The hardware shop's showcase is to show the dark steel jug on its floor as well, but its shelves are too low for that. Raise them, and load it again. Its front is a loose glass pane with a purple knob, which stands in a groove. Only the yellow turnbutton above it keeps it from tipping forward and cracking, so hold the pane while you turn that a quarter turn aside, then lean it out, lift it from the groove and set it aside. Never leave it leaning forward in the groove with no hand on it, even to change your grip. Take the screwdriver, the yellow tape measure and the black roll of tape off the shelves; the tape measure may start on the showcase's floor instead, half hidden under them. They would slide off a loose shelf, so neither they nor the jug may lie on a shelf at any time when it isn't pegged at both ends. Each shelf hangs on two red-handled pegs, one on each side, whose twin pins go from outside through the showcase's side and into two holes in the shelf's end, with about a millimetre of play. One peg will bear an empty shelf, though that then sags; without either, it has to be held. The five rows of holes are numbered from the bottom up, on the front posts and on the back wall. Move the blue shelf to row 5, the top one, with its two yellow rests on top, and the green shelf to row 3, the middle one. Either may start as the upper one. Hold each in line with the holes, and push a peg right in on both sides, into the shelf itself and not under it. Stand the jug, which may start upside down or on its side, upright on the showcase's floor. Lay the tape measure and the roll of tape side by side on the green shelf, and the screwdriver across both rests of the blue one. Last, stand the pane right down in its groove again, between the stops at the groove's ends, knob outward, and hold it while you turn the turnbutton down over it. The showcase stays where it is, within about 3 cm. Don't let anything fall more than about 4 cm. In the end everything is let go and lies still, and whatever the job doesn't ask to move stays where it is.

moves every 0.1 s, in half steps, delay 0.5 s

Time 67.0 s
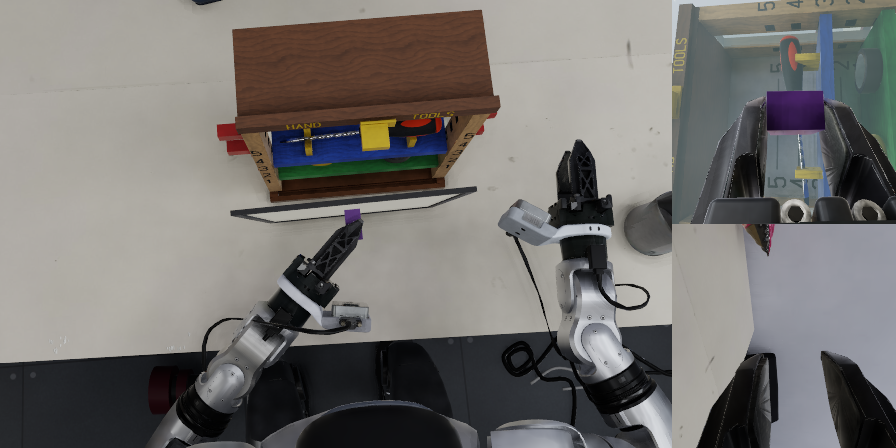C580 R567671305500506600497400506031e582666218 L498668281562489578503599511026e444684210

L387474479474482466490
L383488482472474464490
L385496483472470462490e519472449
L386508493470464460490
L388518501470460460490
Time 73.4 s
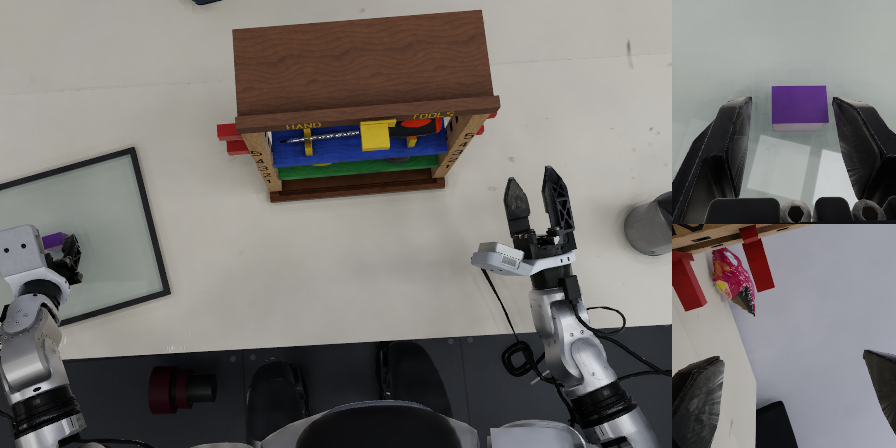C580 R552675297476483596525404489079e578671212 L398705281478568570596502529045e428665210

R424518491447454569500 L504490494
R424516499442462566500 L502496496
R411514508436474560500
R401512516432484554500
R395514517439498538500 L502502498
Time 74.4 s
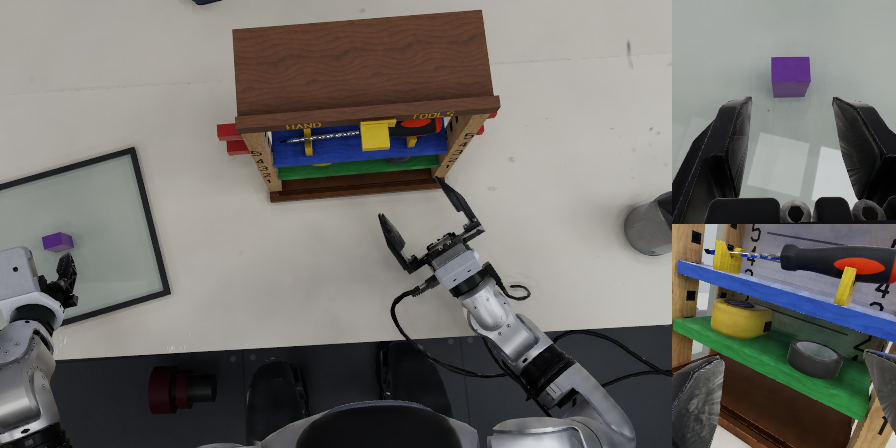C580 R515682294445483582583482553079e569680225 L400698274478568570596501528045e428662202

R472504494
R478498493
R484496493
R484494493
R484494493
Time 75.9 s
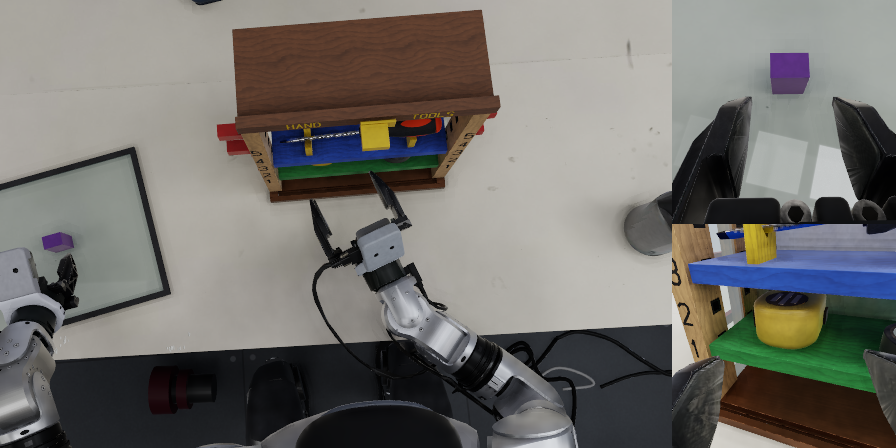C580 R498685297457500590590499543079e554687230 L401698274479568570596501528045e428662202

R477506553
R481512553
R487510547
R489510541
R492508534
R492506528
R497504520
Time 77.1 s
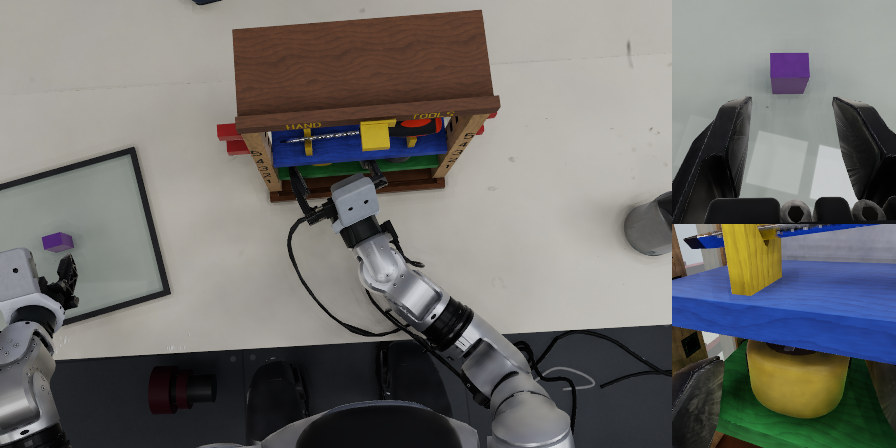C580 R491685310457499590590498543079e546686240 L401698274479568570596501528045e428662202

hold
hold
hold
hold
hold
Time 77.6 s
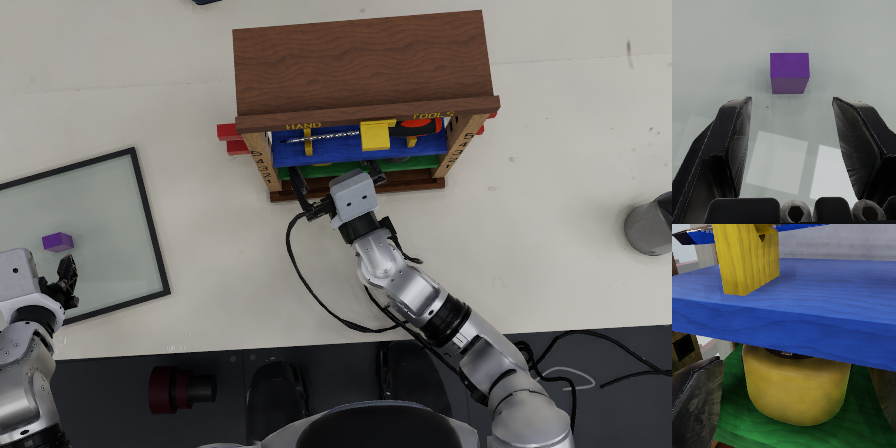C580 R491685311457500590590498543079e545685241 L401698274479568570596501528045e428662202

hold
R500500500500500500460
R500500500500500500460
R500500500500500500460
R500500500500500500460
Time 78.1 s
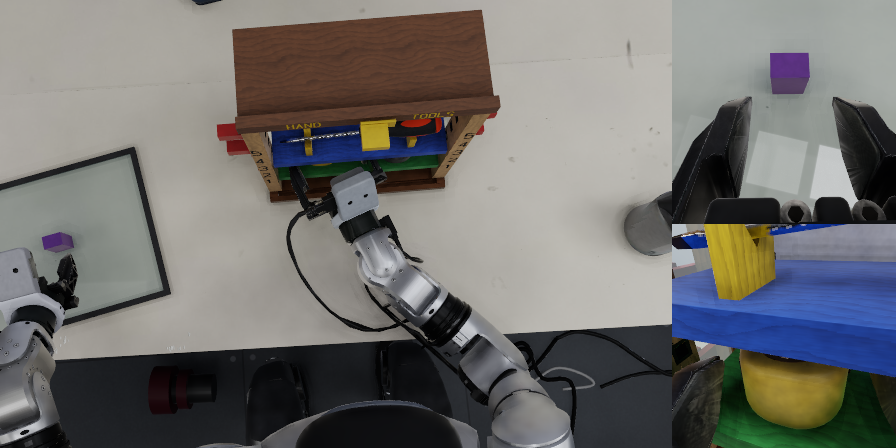C580 R491685312458500591591499542079e545685241 L401698274479568570596501528045e428662202

R500494496500500500460
R503488492500500500460
R512488473
R519490457
R519490449
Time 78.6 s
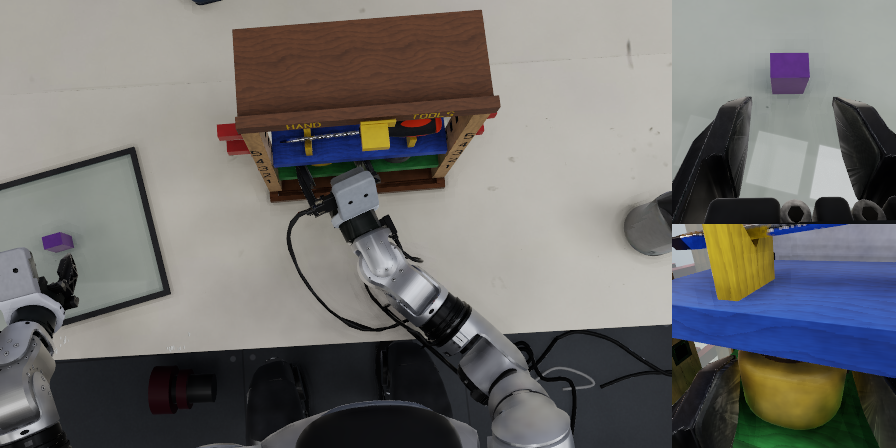C580 R491685312458500591591500542061e545686240 L401698274479568570596501528045e428662202

R517490447
R524490437
R531490428
R545494429494488502490
R554498435486476501490
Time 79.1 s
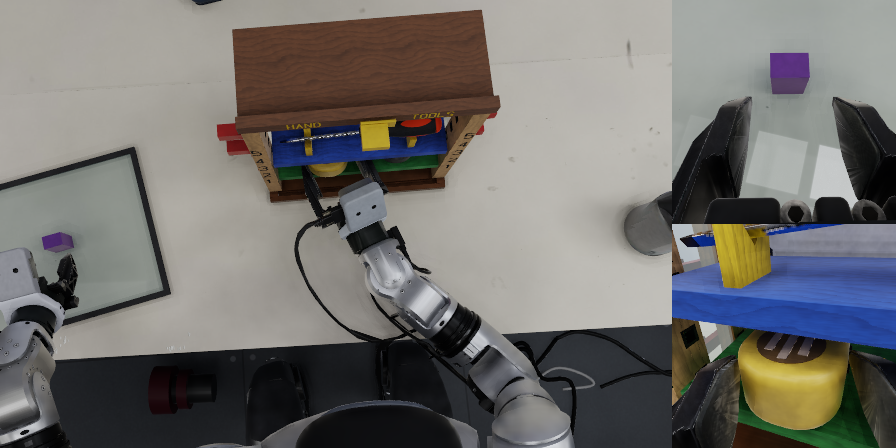C580 R494685306457501590590500543061e550686236 L401698274479568570596501528045e428662202

R563506428478460505490
R563508418474450506490
R552518401484450501490
R535520390500456498490
R513530395510470495490
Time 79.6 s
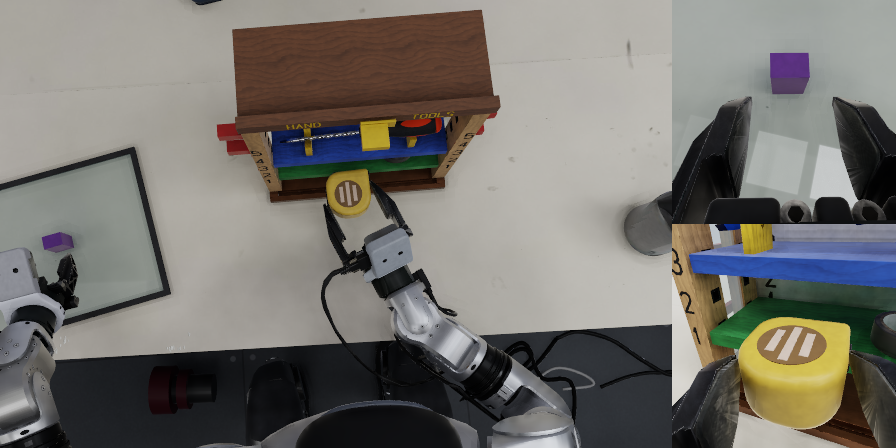C580 R504687292452507588588499548061e561683224 L401698274479568570596501528045e428662202

R502540406513482491490
R494538441508490495490
R496540470504494496490
R499528488
R499520490
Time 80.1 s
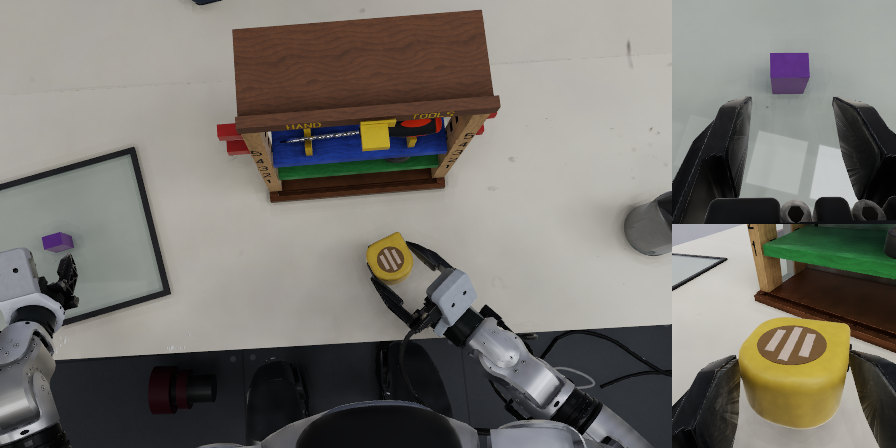C580 R515695270427520566568505573061e577671212 L401698274479568570596501528045e428662202

R499510490
R499508492
R499504492
R499502492
R499502492
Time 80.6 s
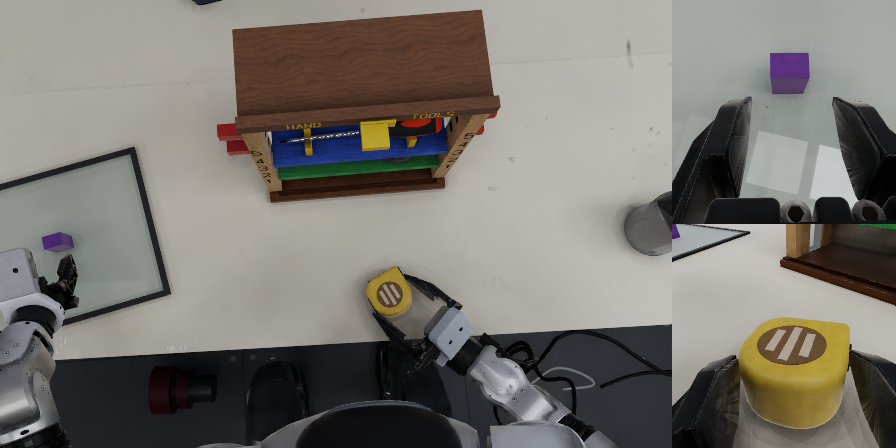C580 R515702263425520563565500576061e576671207 L401698274479568570596501528045e428662202

R499502492
R499502492
R501500492
R500500494
hold
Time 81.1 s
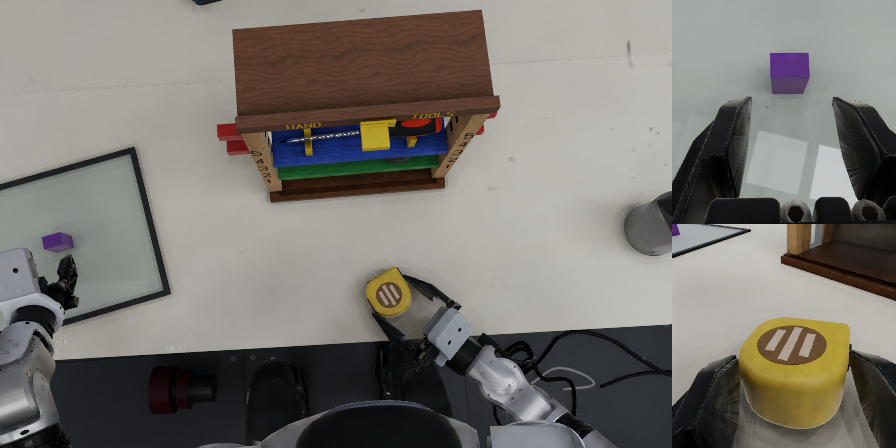C580 R515703263425520563564500576061e575671207 L401698274479568570596501528045e428662202

hold
hold
R500500500500500500514 L544488509496514504525
R500500500500500500513 L585476515494528508525
R506500494500500500510 L621466522492538507513
R515502489 L629466522492540507500
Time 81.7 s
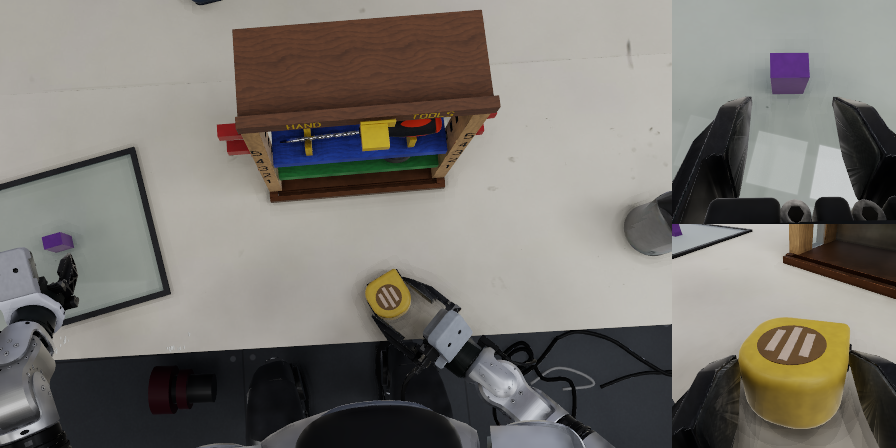C580 R514703263425520563564500577061e575671206 L401698274479568570596501528045e428662202

R527496480 L635474527494540506500
R536494474 L636482529498538504500
R542472473 L636496529500534502500
R544450475 L634506529504530498500
R561442520516510495500 L633514527510522497500
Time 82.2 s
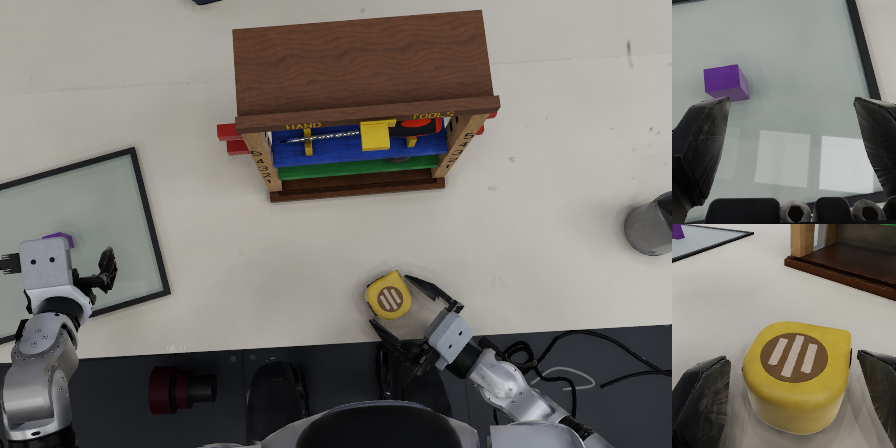C580 R515702261424519563564500577072e576669205 L418692278489570570599507509070e427661205

R574444563535518488500 L635516527516516493500
R588452594551528481500 L637512521521512491500
R598458600556532476500 L637506519525510492500
R598454592560540470500 L635498517527506492500
R599448580560546466500 L633492517531506492500
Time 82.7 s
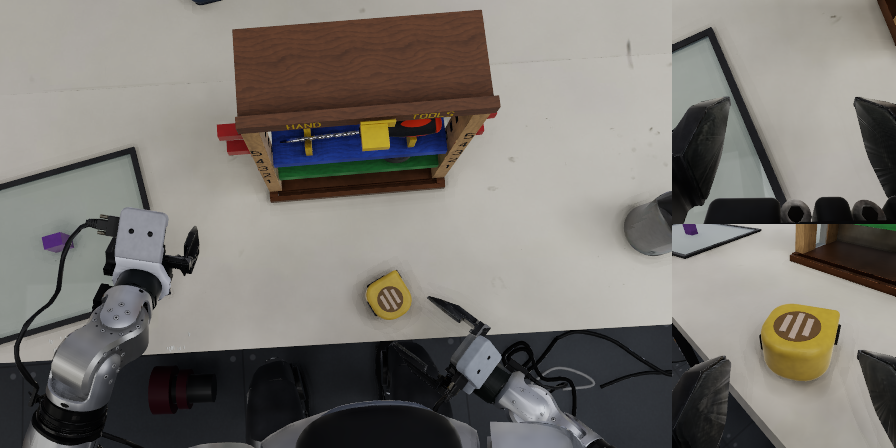C580 R524696255424520562563497578072e580661203 L447688287504566575598510485070e428665215

R595444576552550463500 L633488515531508492500
R595442576542552463500 L631482514533510492500
R584448569532548466500 L629478518533514490500
R572452559526540472500 L625480522533518488500
R556466540518530477500 L609482523529520488500
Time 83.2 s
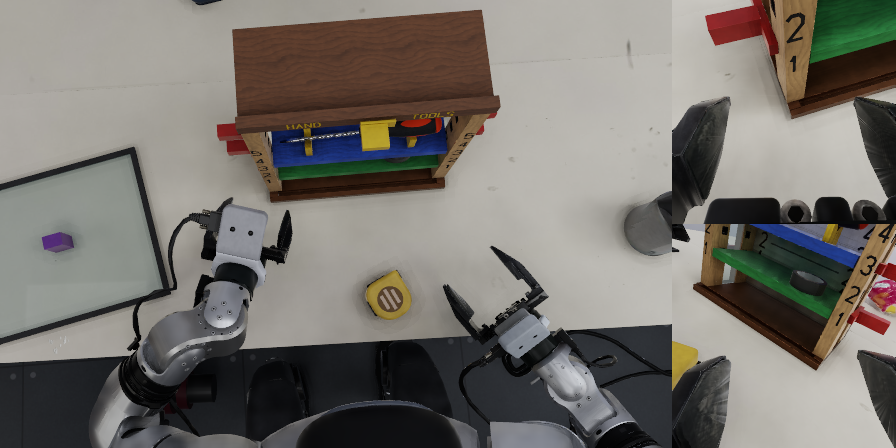C580 R542685274444500583575458551072e582660204 L477688292515549586598505481070e439678226

R542476527511522483500 L593484520527520488500
R529486516507514490500 L567486512519516491500
R519492509504508494500 L552486507514514493500
R516494507504506496500 L534486500510510497500
R514494505502506498500 L524486498506506496500
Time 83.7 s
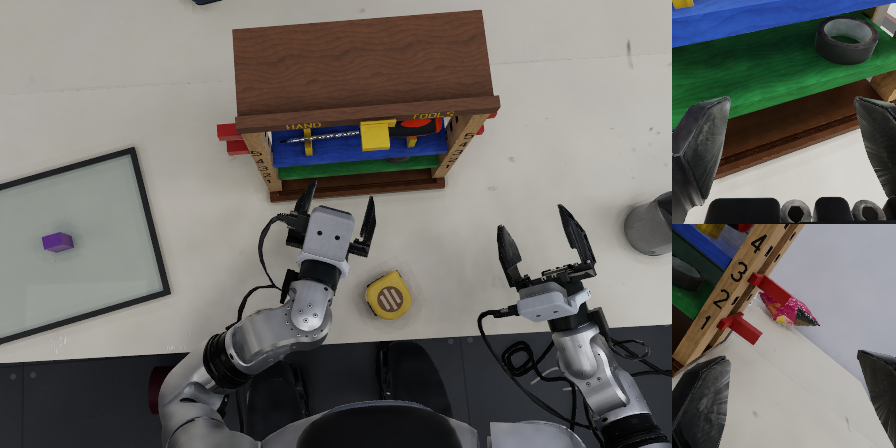C580 R556675286467489594573435518072e581662204 L500685296524530592597502475070e452686233

R514494505502506498500 L520486495506506498500
R514494505 L518486495504506498500
R512496505 L518486495504506498500
R508500503 L518486495504506498500
R506502502 L514490495504504498500
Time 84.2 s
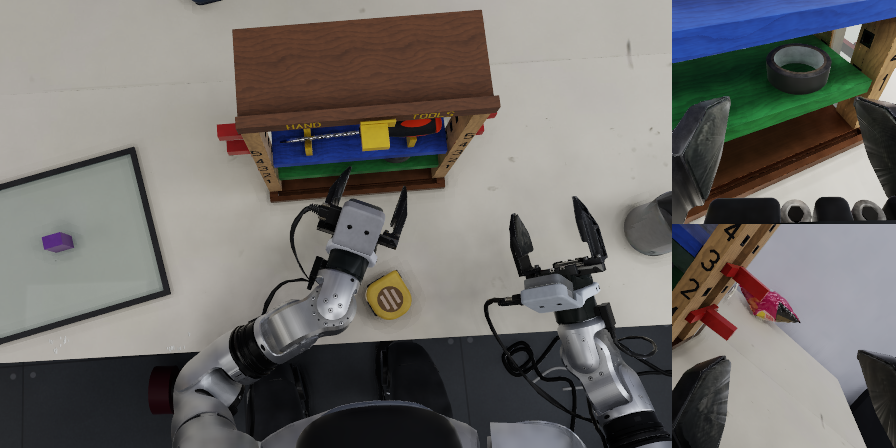C580 R558674288472487595571430511072e581662204 L509685300531520593595500468070e457686235

L510494497
L506494498
L502496498
hold
hold
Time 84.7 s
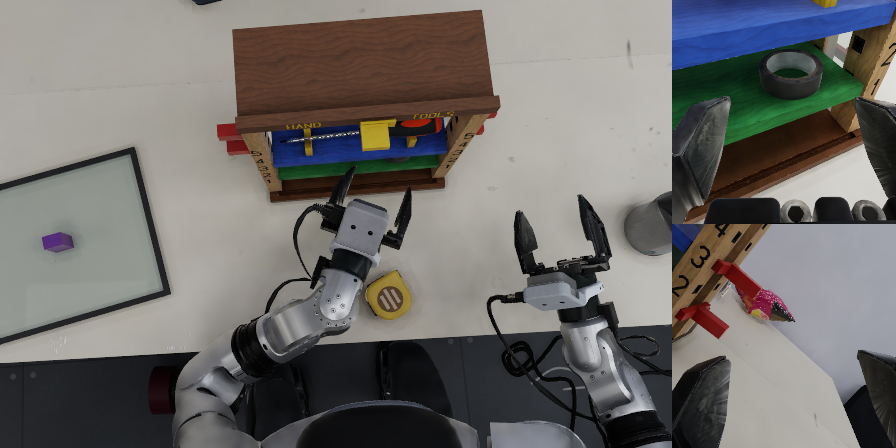C580 R560673288474487596570430509072e581662204 L511684300532519593594500467070e457686235

hold
hold
L505506520
L509514541
L513518555
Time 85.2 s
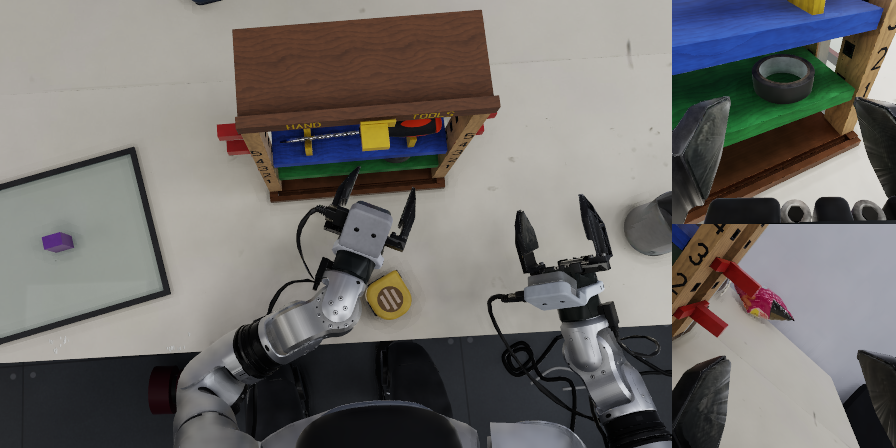C580 R560673288474487596570429509072e581662205 L512683299533518593594500466070e458686236

L510516557
L511512549
L507510543
L506508534
L504506528
L501504520
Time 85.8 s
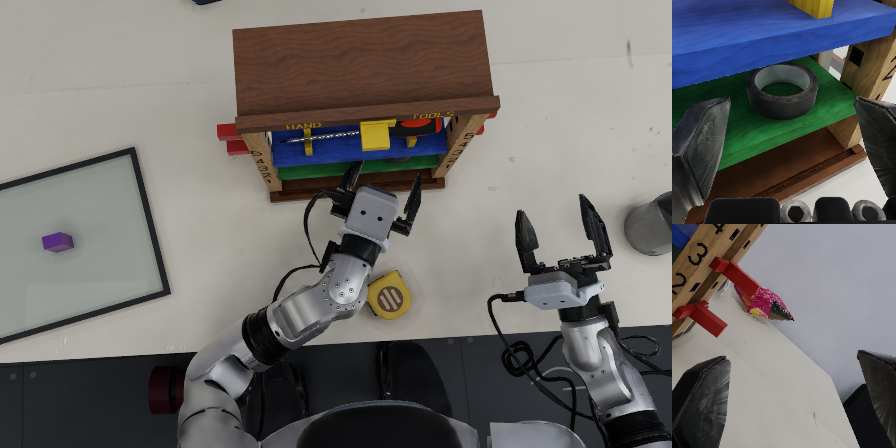C580 R560673288474486596570430509072e581662205 L515685306534518592594500465070e461685239

L499502514
L499500510
L500496506
L500496504
L500496504
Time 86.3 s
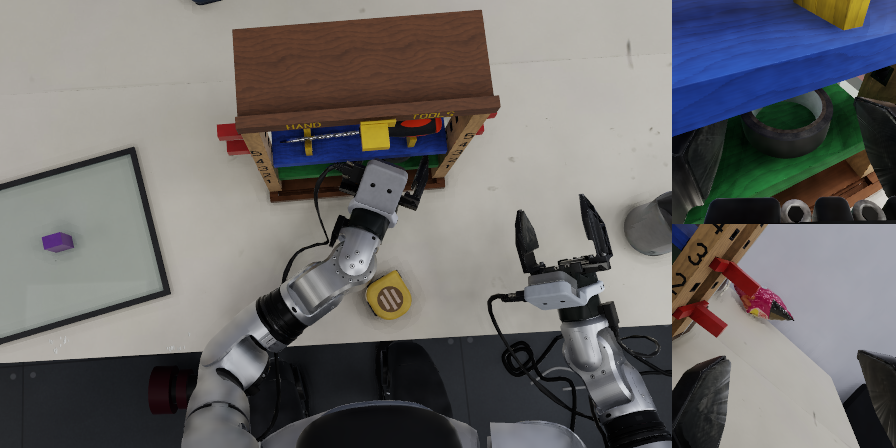C580 R560673288474486596570430509072e581662205 L517687313533518592594500466070e465684243

L500496504
L500496504
hold
hold
hold
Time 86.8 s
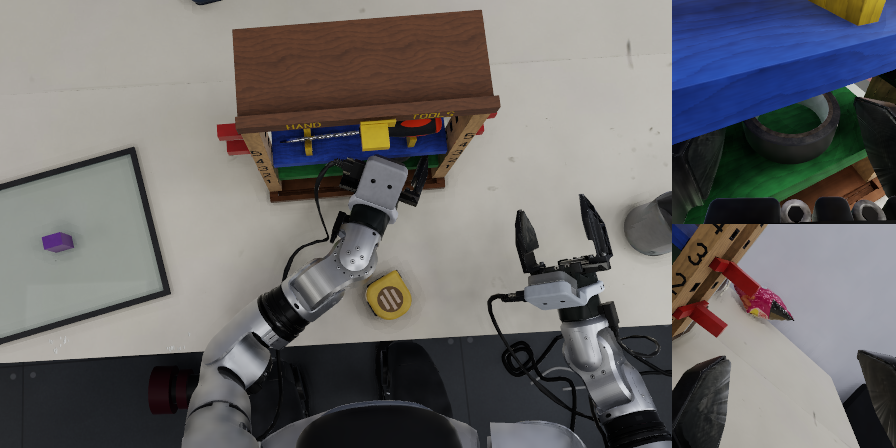C580 R560673288474486596570430509072e581662205 L517688314533518593594500466070e465684243

hold
L500500500500500502460
L500500500498500502460
L500502500498500502460
L500502498498500500460
L500496496500500500460
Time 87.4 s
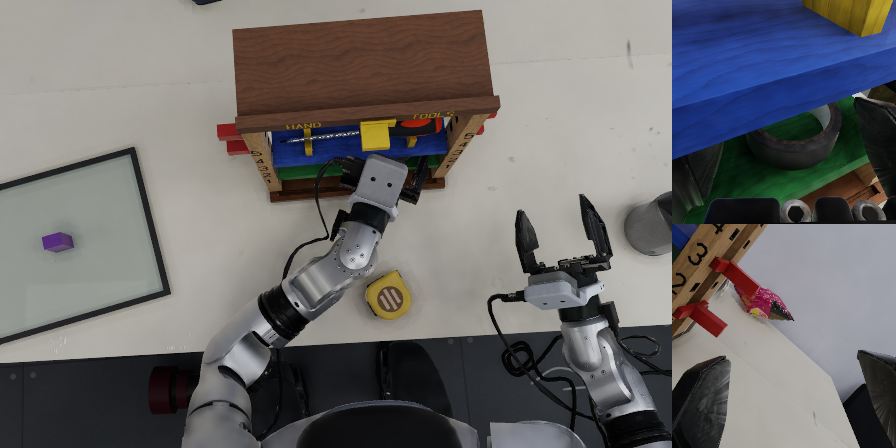C580 R560673288474486596570430509072e581662205 L516687314533518593594500467070e465683244

L499490492500500500460
L492492475
L482498461
L481502451
L485500447
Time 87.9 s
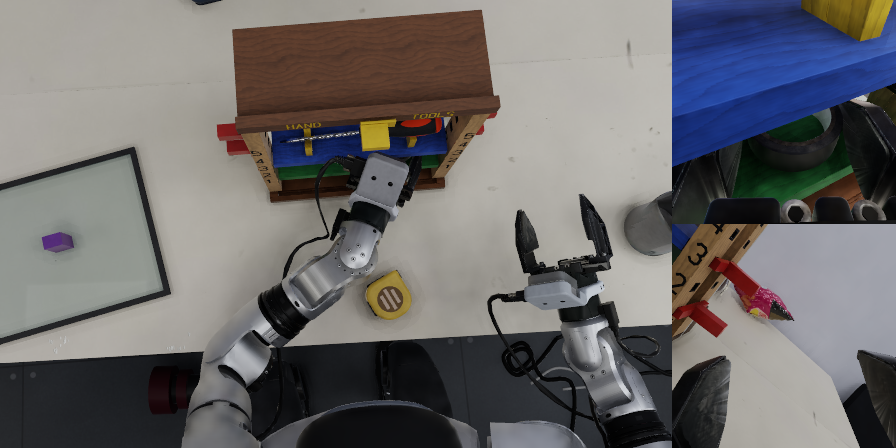C580 R560673288474486596570430509072e581662205 L517687314533518593594501466051e465684243

L482500439
L478500430
L464502432494506496490
L452500437488512493490
L430506441481526491490
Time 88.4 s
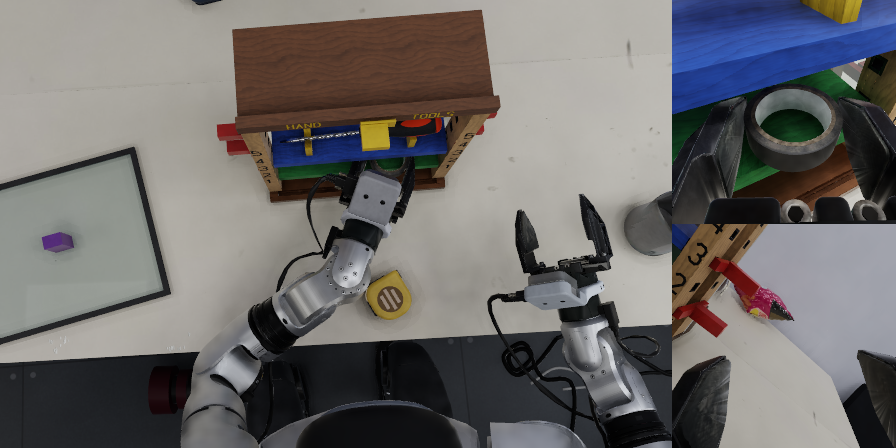C580 R560673288474486596570430509072e581662205 L513686307533518593594501467051e460685238

L416510442475536488490
L416518433486538497490
L429516423500536502490
L450526411509510509490
L462532407511484513490
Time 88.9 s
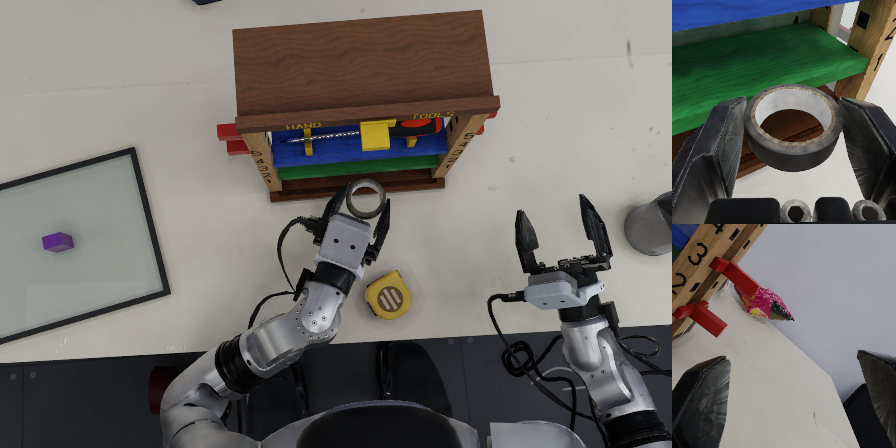C580 R560673288474486596570430509072e581662205 L503688293539524589592497461051e449684226

L483532417509476509490
L494532430506478506490
L501532458504488502490
L502540476
L501534488
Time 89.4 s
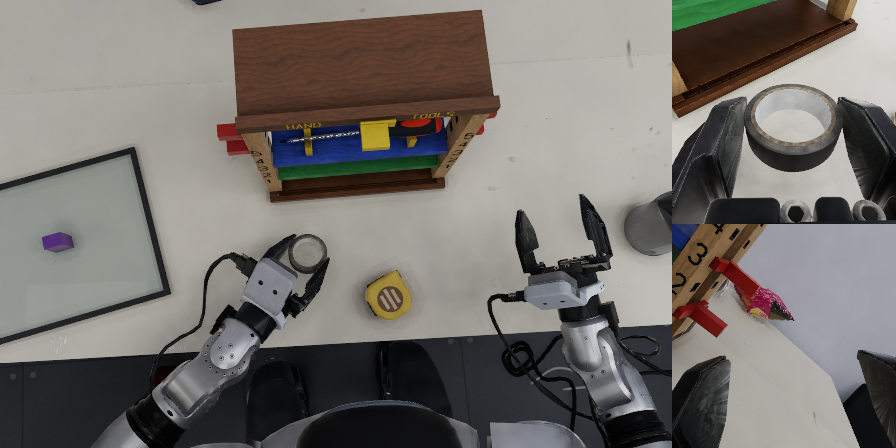C580 R560673288474486596570430509072e581662205 L487697274549533581586496449051e433673207

L501526488e500500502
L501518488
L501516486
L501512488494500502490
L501510488
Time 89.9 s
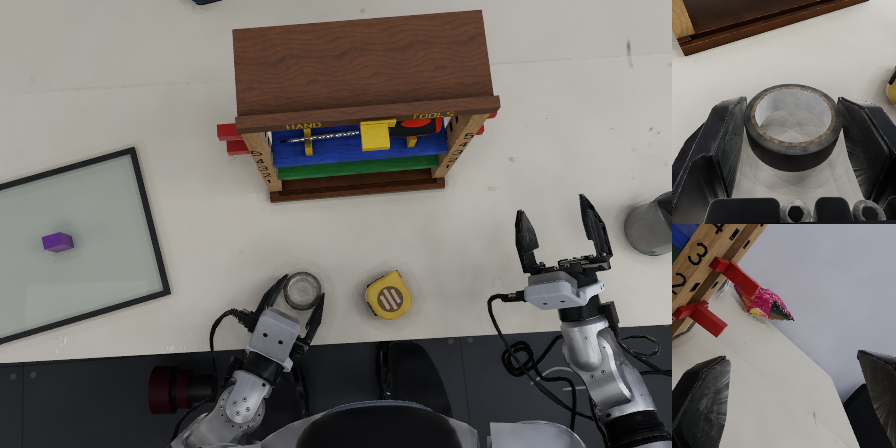C580 R560673288474486596570430509072e581662205 L485703267539530587591501459051e437673196

L501510488
L501508488
L501506490
L500504494
L500502496
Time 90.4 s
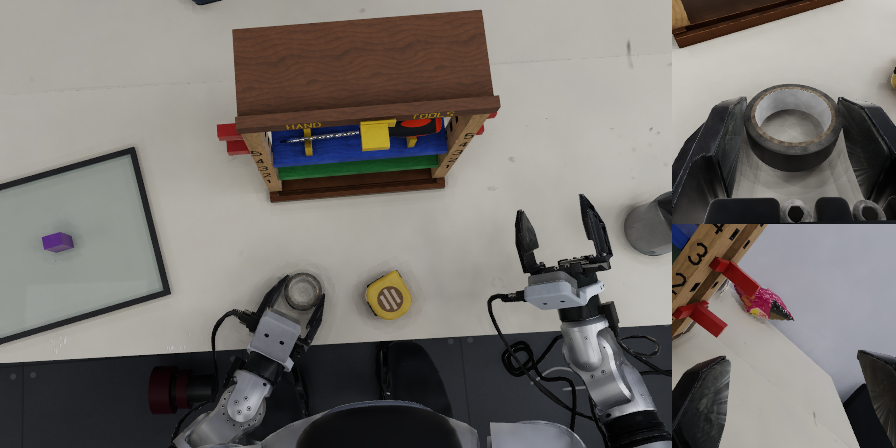C580 R560673288474486596570430509072e581662205 L486705266539531587591501458051e437673197

hold
hold
hold
hold
R453502507506484476460 L500500500500500500514
